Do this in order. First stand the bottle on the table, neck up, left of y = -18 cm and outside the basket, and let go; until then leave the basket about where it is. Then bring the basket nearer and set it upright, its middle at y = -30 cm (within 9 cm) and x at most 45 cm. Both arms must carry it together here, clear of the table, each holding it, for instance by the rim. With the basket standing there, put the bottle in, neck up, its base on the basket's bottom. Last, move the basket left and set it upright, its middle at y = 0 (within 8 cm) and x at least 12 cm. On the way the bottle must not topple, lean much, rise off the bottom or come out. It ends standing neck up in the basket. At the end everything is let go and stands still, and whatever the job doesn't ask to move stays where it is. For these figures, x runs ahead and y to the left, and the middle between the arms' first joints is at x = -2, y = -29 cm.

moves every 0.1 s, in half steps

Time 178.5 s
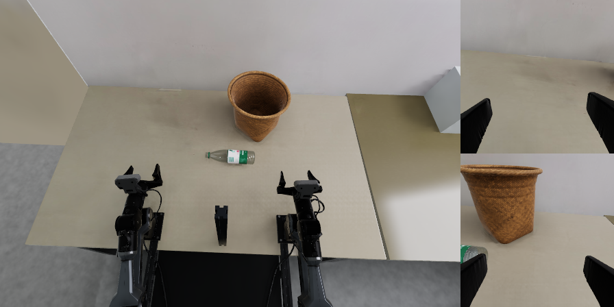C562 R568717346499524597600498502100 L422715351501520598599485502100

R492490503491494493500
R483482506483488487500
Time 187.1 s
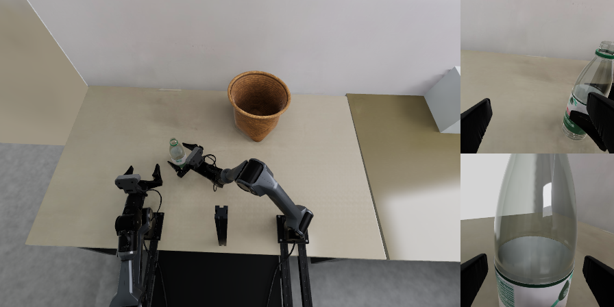C562 R446736377415506553553500585098 L422715351501520598599485502100

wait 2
R514480491499500496500 L505476502497502497500
R527462482496500495500 L510454505494504496500
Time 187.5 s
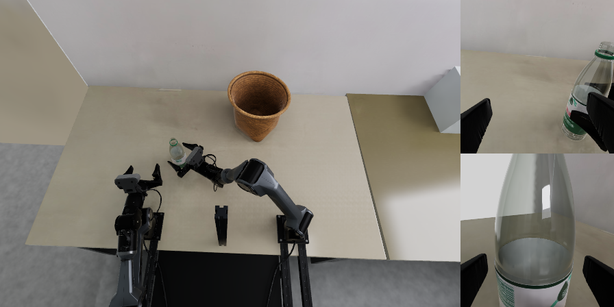C562 R447734376416507553553500585099 L422713351501521598599485502100

R554434466492500488500 L518416519490508491495
R573418455489500483500 L526390531486512486495
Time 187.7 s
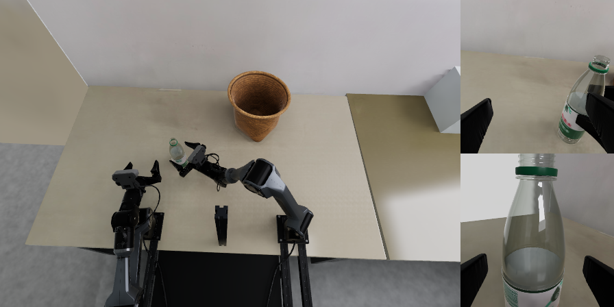C562 R451728374416510553554501584099 L424706353503523597599483501097

R595408462486506478500 L533376552485514482493
R608410474485510476500 L539374567482514481495
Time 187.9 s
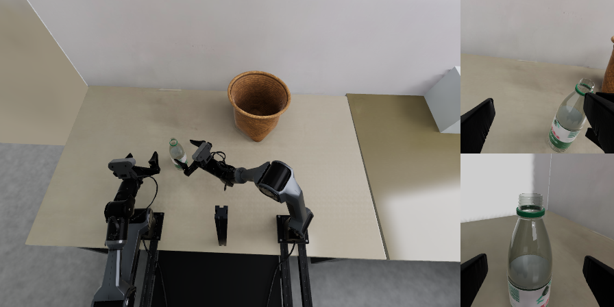C562 R459718371418515555555501583099 L426695357508527596598479498093

R623426505481520477500 L546386586481514481493
R630440532479528478500 L551396596481514481495
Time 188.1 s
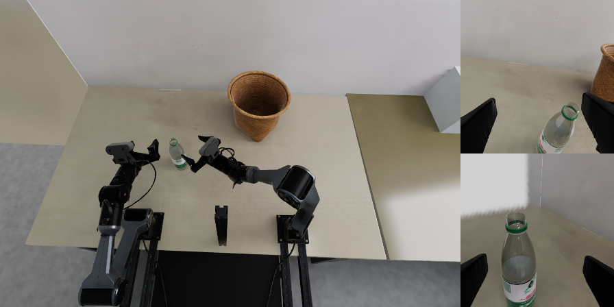C562 R468710372422521558560501580099 L430685364514531594596474494088

R636454553475534479500 L559410604481512483494
R637462563474538482500 L561420610483508487500
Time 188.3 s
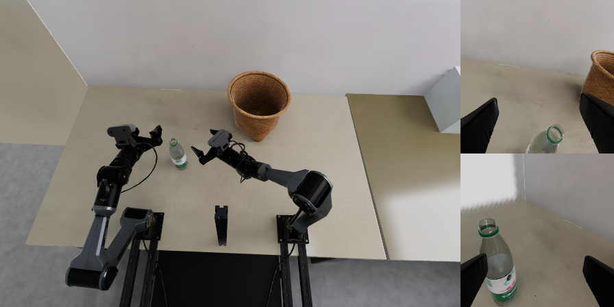C562 R480705377429529565568504573099 L435677373519535592595469492084

R637464568475538483500 L567438616483508487494
R634458571474538488500 L573452620483506489500
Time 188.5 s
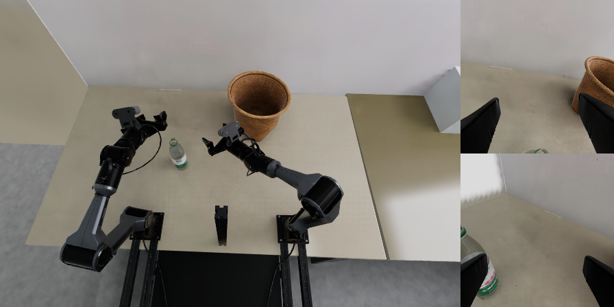C562 R491701384439536570577506564099 L440671383522538590594466492081

R634458571475538490500 L582472622481506490495
R633462569474538492500 L588484621482506492500
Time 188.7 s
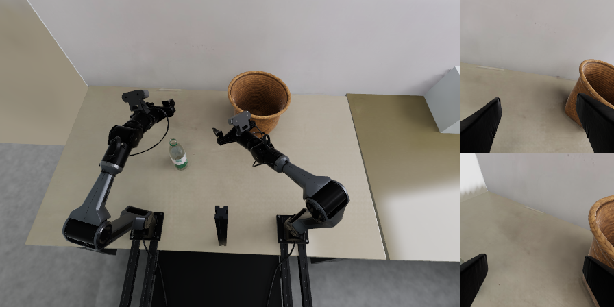C562 R502697391448542575584508554099 L447670394525543587593463492078

R636470570471538496500 L594504619482506492494
R636476570470538500500 L598510614485506493500
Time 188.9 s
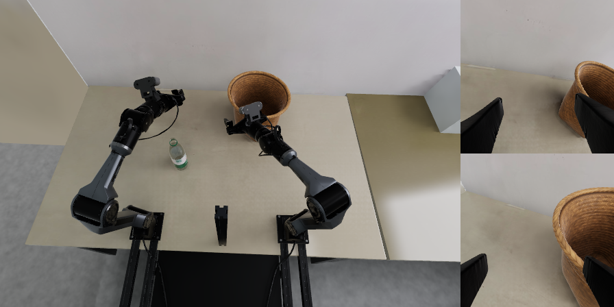C562 R517693399460549577591513539099 L457670407528547584591460492073

R638486570471534502494 L602524608485504493495
R636496570471532502494 L607534602485504493500
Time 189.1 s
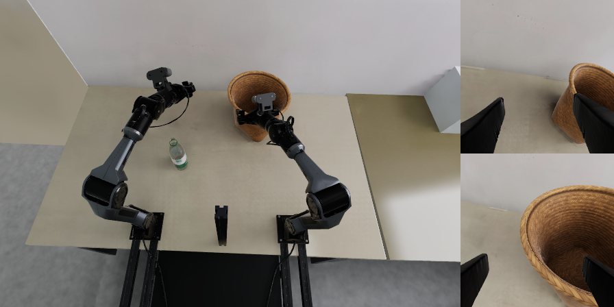C562 R526691404465552578594516531095 L464672414529550582591459493071

R634512571469530503488 L610548592485504495495
R632520572470530504488 L609556586485502495500
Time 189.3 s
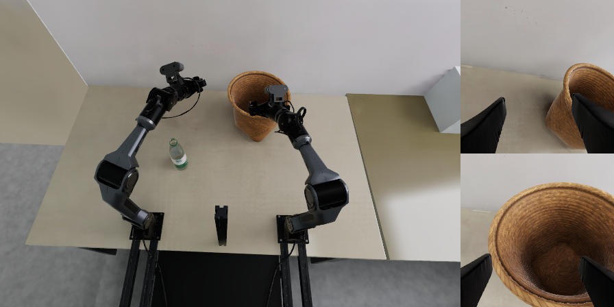C562 R538691411472557577596520520087 L473677422531553579590457493068

R632524572470526506488 L611566577486502497495
R632526572472524510488 L610572571486502497500
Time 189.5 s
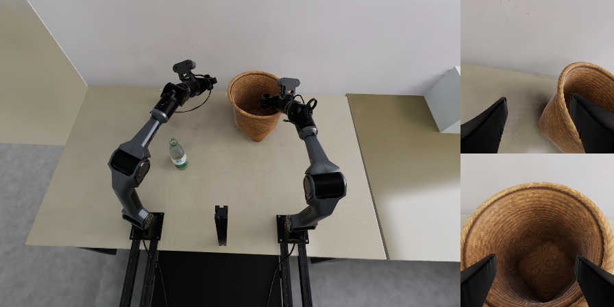C562 R550692418478562575597523509078 L482683429532555577590456495065

R624524568474520511488 L606576558488502496500
R614522563477516513488 L600576547489502498500
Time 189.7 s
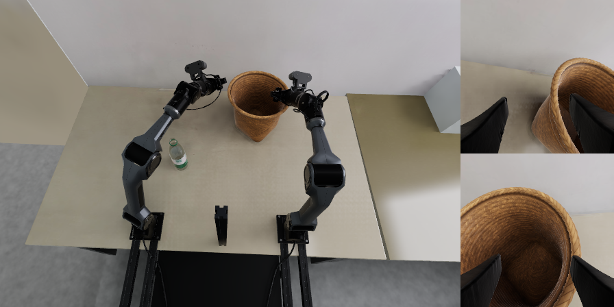C562 R561693424481566573596528500069 L491690434533558575589455496064

R587520547482508509489 L578564534491500499500
R563518535486504507493 L559550521493500498500
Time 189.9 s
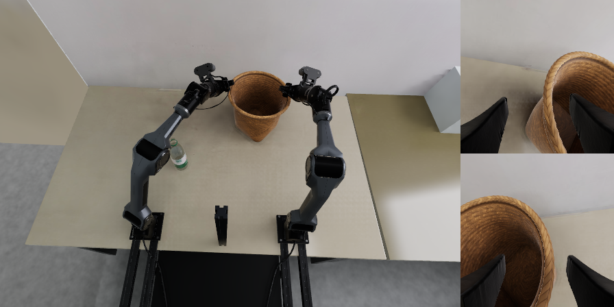C562 R569694429482568571595530495061 L497696437533560573589455497064

R531514516491498503500 L534526511
R508512506494496500500 L517506505
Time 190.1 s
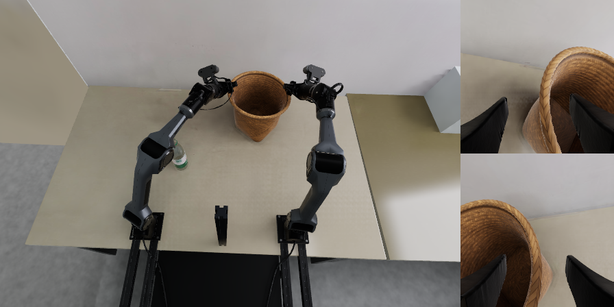C562 R572695430481569570595532494060 L500699438533561572589455497064

R497510497 L506496500
R494508496 L502492499
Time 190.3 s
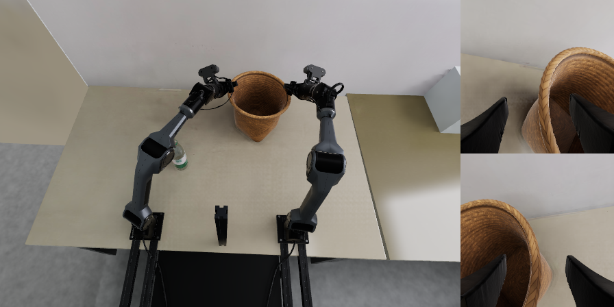C562 R572695430481569570595532494060 L500699438533561572589455497064

R494508496 L504494499
R494508496 L503494497
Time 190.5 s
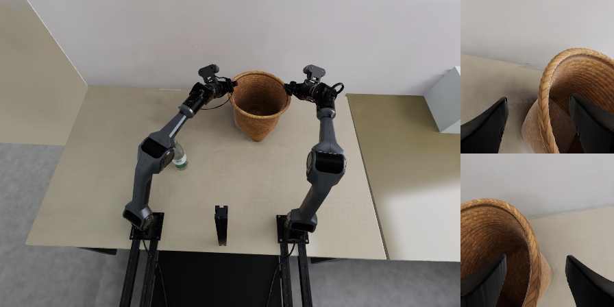C562 R572695430481570569595531495060 L500698438533561572589454497064

R495506498 L501496497
R496504499
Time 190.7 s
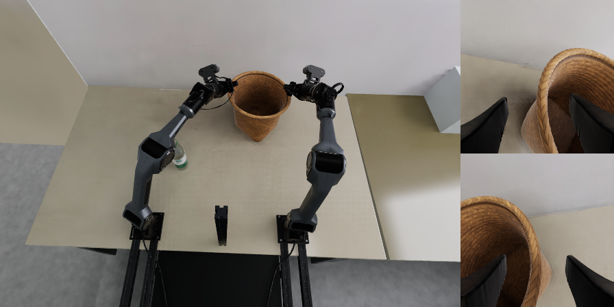C562 R572696430481570568595531495060 L500698438533561572589454497064

R496502501
hold
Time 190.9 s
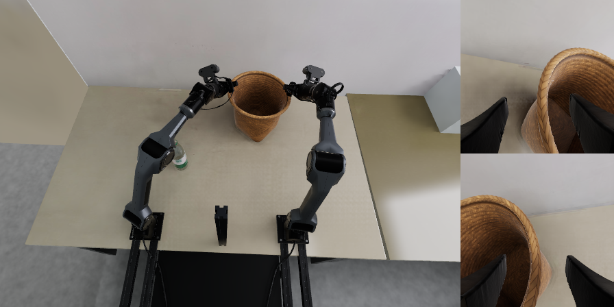C562 R572696430481571568595531495060 L500698438533561572589454497064

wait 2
R493518505 L512512504500500500495
R489536510 L522526509500500500495
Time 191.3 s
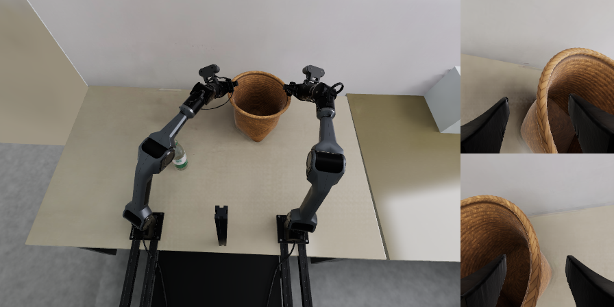C562 R572697430480571568595531495060 L501699438533561572589454497061

R483556517501502502494 L534544518500500500488
R479570525501502502494 L538558524500500500488
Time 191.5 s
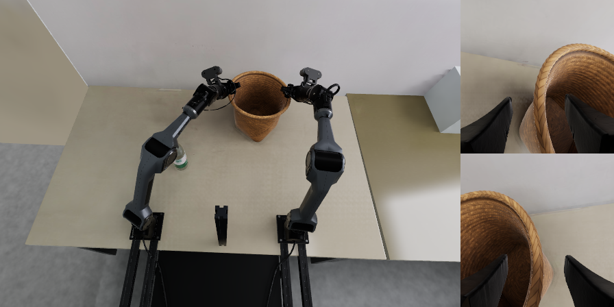C562 R570701431480571568595531495056 L504703439533562572589455498052

R483566525500502500488 L535552526502500499488
R487554522502502499488 L530542523504500499488
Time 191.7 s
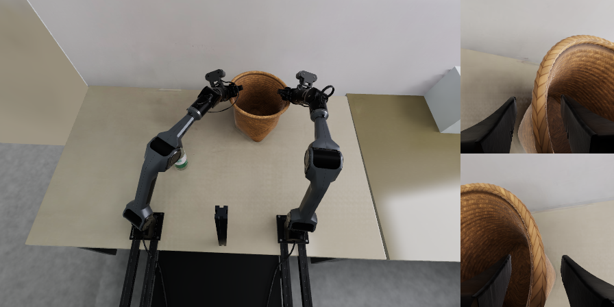C562 R568707433480571567595531495048 L506708440532562571590456499043

R494532513502502499488 L519520517504500499488
R498514507502502499488 L510502511505500496488
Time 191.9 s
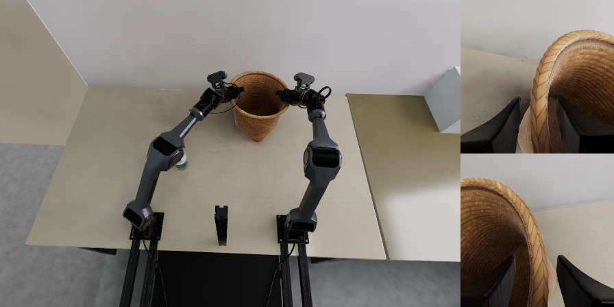C562 R568709434480571568595531495039 L507710441532562571590456499034

R501506504502502499488 L505494509505502496488
R501504504502502499488 L505494507503502497488
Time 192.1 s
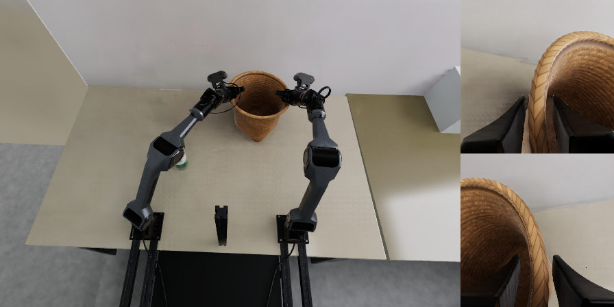C562 R568709434480571568595531495027 L508710442532562572589455498022

R501504502502502499488 L502496506504502499488
R503504501502502499488 L502496506502500499488
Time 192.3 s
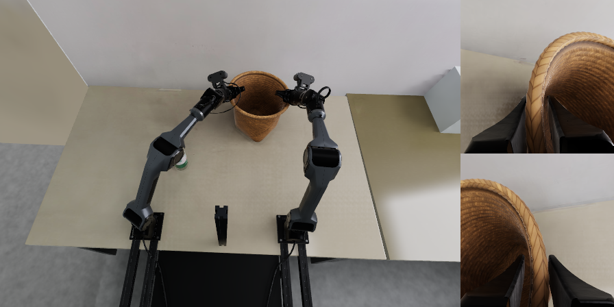C562 R568709434480571568595531495021 L508710442533561572589455498018

R503504501500502500488 L501500504502500499490
R502502499500500500489 L501500502502500499494
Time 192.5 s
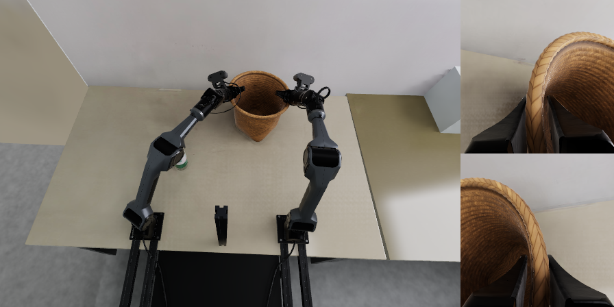C562 R568710434481570568595531495017 L508710442533561572589455498018

R500500500500500500490 L499500503502500499494
R500500500500500500494 L499500503500500500494
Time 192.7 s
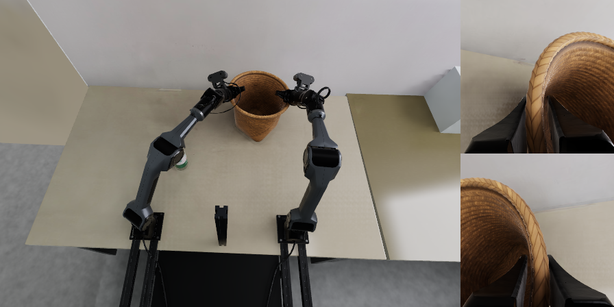C562 R568710434480570568595531495017 L508710442533561572589455498018

R500502500500500500494 L499500503500500500504
R499486498500500500494 L499482498
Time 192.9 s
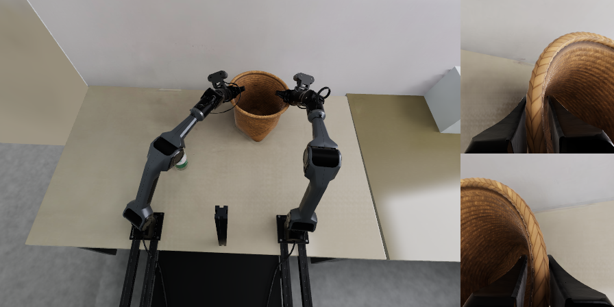C562 R568710434480570568595531495017 L508710442533561572589455498018

R499468496500500500504 L497466497
R485450488 L485450486
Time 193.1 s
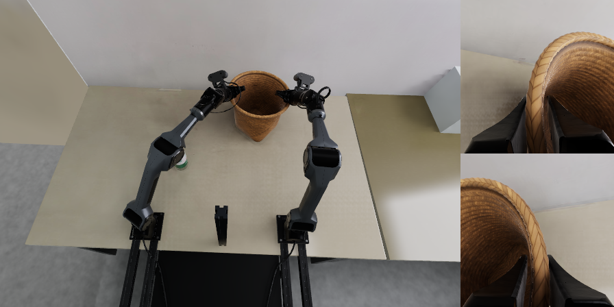C562 R568709434480571568595531495017 L508709442533562571589455498018

R470434481500496500500 L470434475502496499500
R449436470503494501500 L448440457504494499500
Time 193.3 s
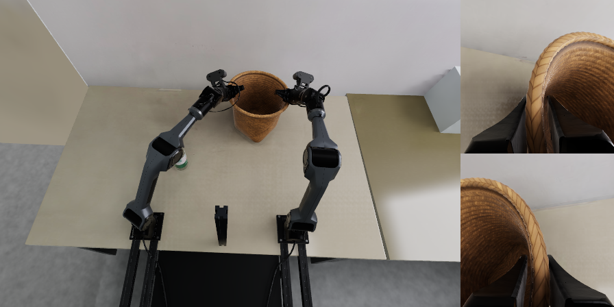C562 R565707433479572566595531495017 L506707439532563571589455500018

R433444460504492501500 L432446446504492499500
R421456452506492500500 L418460436506492500500
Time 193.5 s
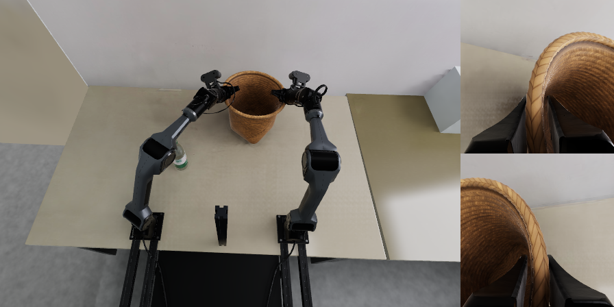C562 R559704429477572565595532498017 L500704434530563571589455502018

R415468446506492500500 L413472429506492498500
R408472444506490500500 L407476425506490498500
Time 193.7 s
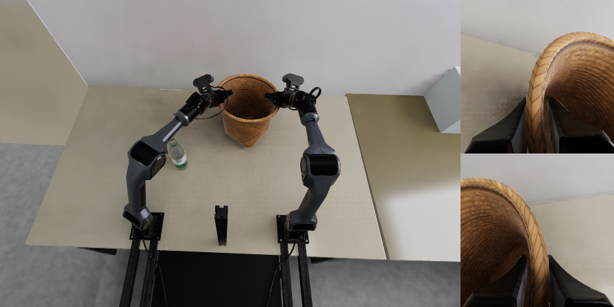C562 R552704424475573564595532500017 L492704428528564572589455505018

R405474443506490500500 L404478422508490499500
R406472446508490499500 L407476425508490499500
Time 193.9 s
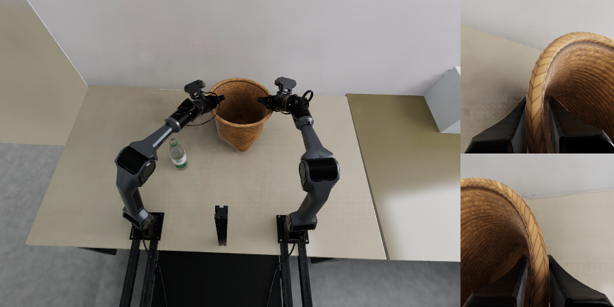C562 R544704420473573563595532504017 L484704421526564573589455508018

R411474447508492499500 L411478430508492499500
R433494460507494502500 L434494447506494500500
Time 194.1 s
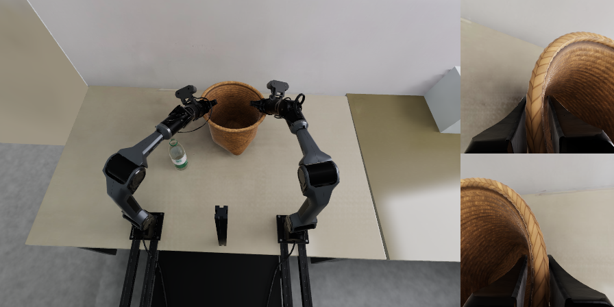C562 R536703415472572563595532506017 L477703415524563574589455510018

R454512472506496500500 L455514463506496500500
R478524487 L477526483506498500500
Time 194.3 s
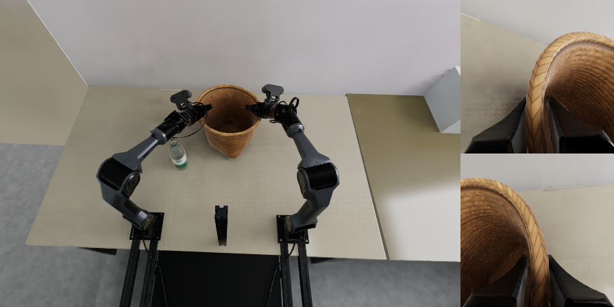C562 R533706413471572563595532508017 L473706412523563574589455511018

R492526496 L490528495
R498518501 L496518501
